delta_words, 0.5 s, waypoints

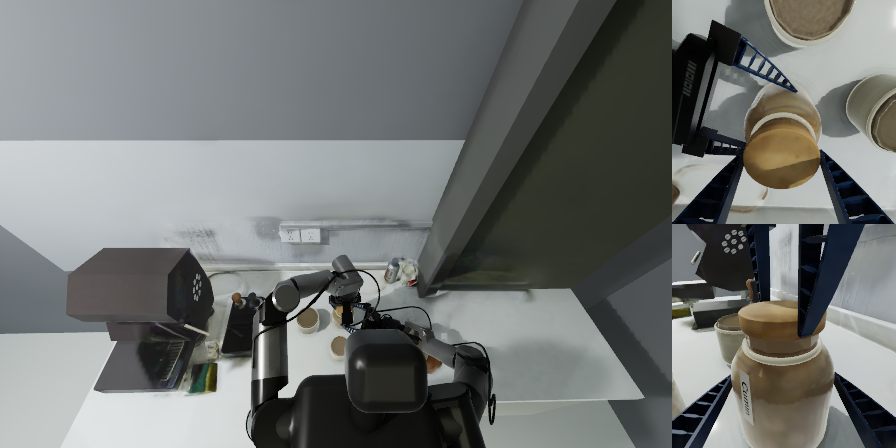R 62 1140 487, -93 11 35, 36 0 93, 96. L 47 1069 494, 0 100 0, -100 0 -9, 68. Camera 1200, 1 74 67, 100 -1 0

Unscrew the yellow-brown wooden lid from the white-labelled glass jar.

R right 5 up 3 near 2 tipaway 0 open 5 L right 6 up 58 near 10 tipnear 11 cw 3 tipright 21 close 11
